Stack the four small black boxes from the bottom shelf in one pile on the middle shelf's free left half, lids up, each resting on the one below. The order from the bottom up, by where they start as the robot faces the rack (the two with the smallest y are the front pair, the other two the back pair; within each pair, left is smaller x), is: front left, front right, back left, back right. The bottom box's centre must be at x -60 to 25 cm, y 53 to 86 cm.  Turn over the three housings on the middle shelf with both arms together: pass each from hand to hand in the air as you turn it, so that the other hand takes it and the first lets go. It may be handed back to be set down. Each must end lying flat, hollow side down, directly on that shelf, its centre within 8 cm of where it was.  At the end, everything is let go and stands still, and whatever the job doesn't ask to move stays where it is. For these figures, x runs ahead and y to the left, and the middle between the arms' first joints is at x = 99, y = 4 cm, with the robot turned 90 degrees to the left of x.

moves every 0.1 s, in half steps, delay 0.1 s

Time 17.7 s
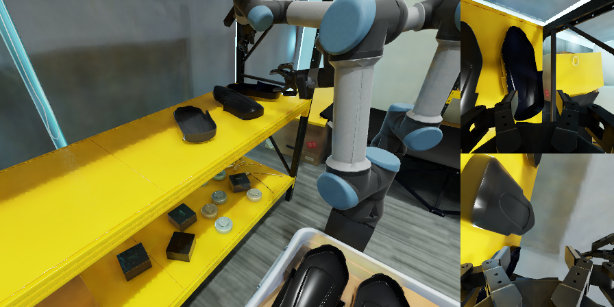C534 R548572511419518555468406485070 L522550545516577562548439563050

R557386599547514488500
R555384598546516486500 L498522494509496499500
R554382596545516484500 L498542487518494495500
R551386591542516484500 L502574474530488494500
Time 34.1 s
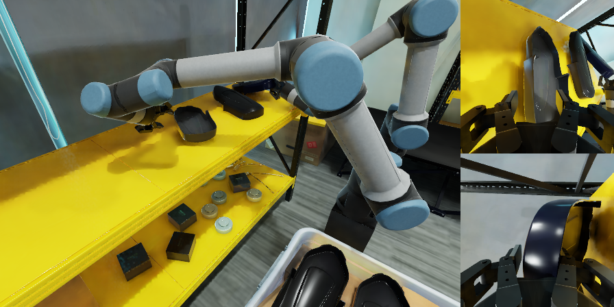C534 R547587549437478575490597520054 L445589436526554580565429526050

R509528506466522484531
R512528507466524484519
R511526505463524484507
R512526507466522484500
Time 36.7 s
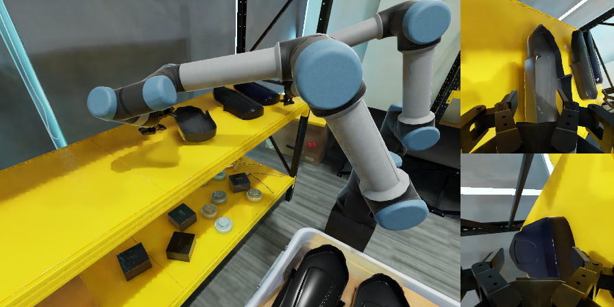C534 R561597535469538587513592464084 L446594441526554580565429527050

R447474435461472517487 L529550587
R428472418447462521500 L523536571
R415464401433454523500 L518524553
R416462395432456521500 L517518547
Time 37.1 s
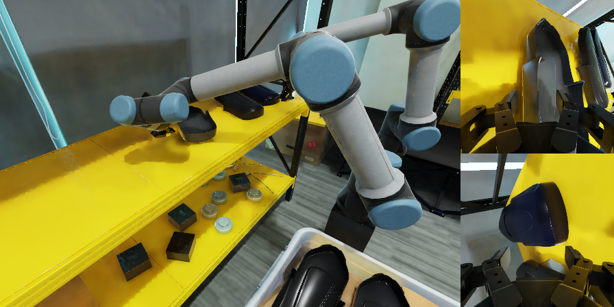C534 R550591520447557563513579440070 L451605455526554580565429527050

R421456389432454517500 L514512536
R423452385433452516500 L513506530
R431446382436448512500 L509500521501500502460
R434442383437446511500 L507496514501500502460
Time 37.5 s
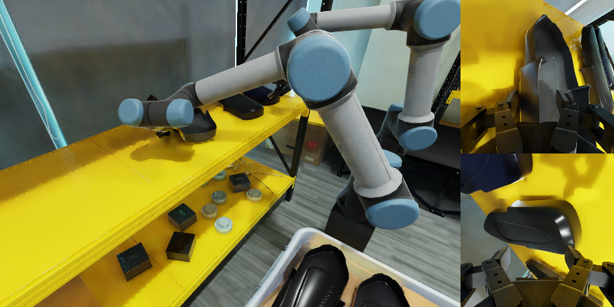C534 R536583499429568517529550418070 L452608460526554580565429527047

R440438381439442509500 L506492508501500502460
R445436381440442511500 L504492507501502502466
R454436389446442512500 L503490505501502502465
R461440398450446512500 L503490505501502502465
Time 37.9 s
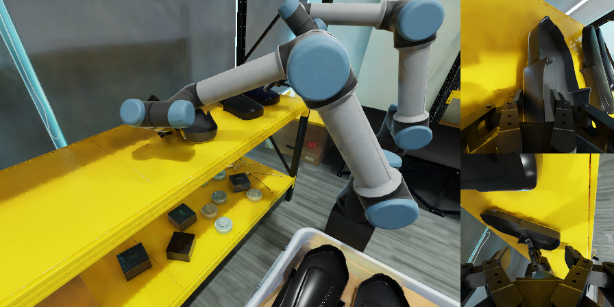C534 R527570477428560465557522420070 L452607460526554580565429527034

R472454425463456510500 L503494505
R479466447474468508500 L502496503
R487486477488484503500
R493498493494494502500
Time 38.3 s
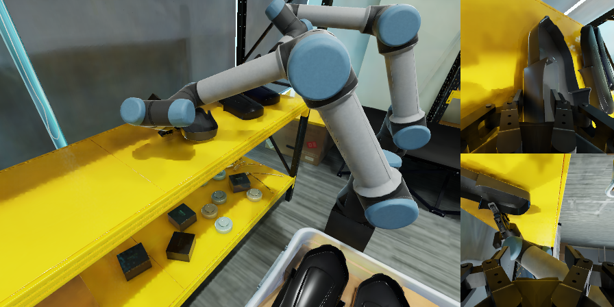C534 R523563465436547439573512432070 L453607461526554580566429526034

R495506503
R496506505
R496502505
R498504504
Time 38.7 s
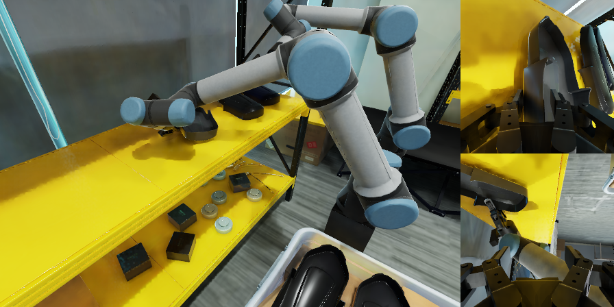C534 R523563466436547439573511432070 L453607461526554580566429526034

R498504501
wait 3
R498502501 L500468500
R498504501 L500438500
R498504501 L504424499494498502490
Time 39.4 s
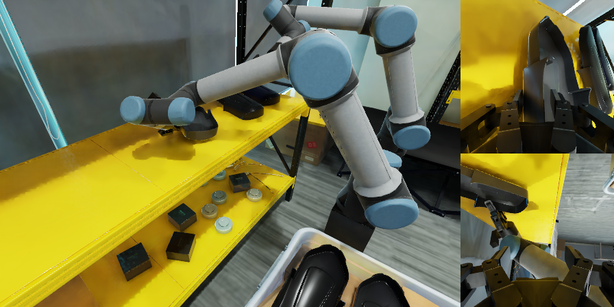C534 R523563466436546439573511432070 L453604461526554580565429526034

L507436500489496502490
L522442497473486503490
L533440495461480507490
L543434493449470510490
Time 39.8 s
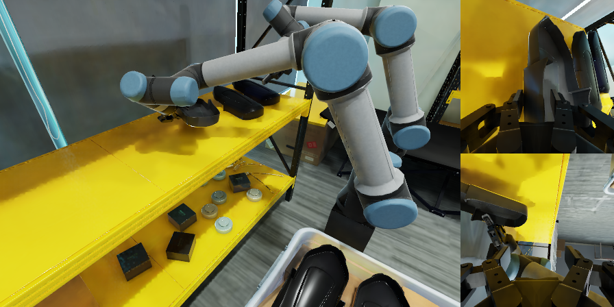C534 R523564466436546439573511432070 L456591460520565573564435540034

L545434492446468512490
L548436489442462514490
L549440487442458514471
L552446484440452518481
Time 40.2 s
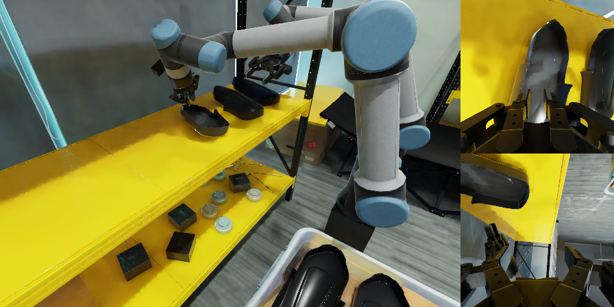C534 R523564466436546439573511432070 L465579459500588548556460573009

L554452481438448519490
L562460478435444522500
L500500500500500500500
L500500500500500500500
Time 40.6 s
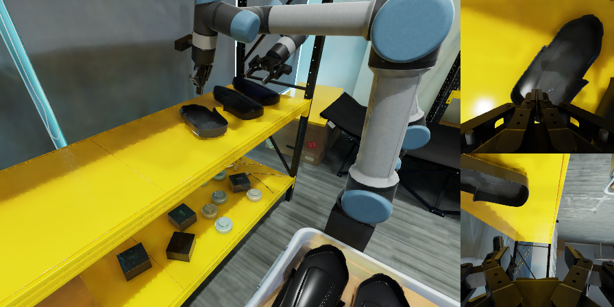C534 R523564466436546439573511432070 L475571456481597514535493594001

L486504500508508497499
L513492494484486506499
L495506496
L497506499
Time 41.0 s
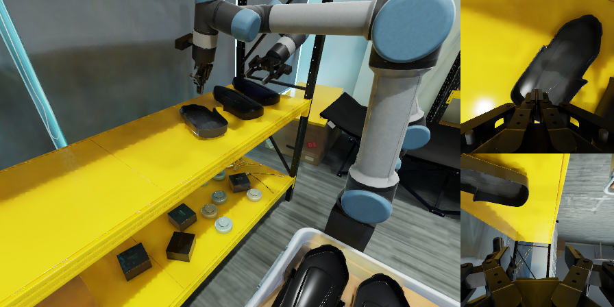C534 R523564466436546439573511432070 L473571456483597519538489592001

L496504498
L496504498
R496508493511492512500 L485512496504508492540
R493516486523484523500 L476518492510518486540
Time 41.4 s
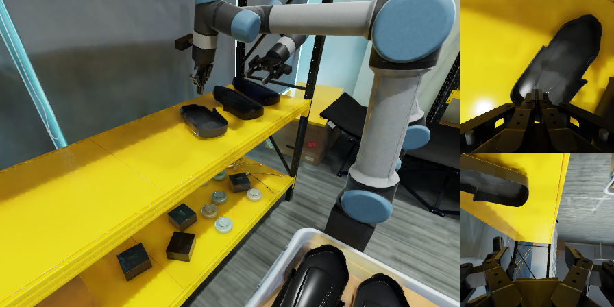C534 R522564466436546439573512432070 L473572456483597519539489592002

R487526473541472543500 L458528487521532477540
R485532467549466552500 L451534484527538472534
R482536462555462557500 L442538481533542471521
R483536461555462557500 L443536480536540471508
